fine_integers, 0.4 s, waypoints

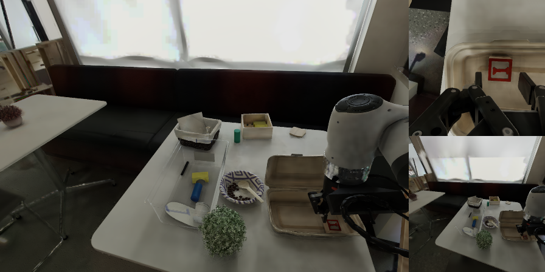R 256 -6 57, -11 -6 -99, 83 54 -13, 49. Camera 274 464 589, 56 -61 -56, -77 -63 -8
25564,-556,5728,-14604,-26984,1668,4872

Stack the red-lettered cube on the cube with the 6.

25309,-239,2611,-14905,-27500,-176,4936
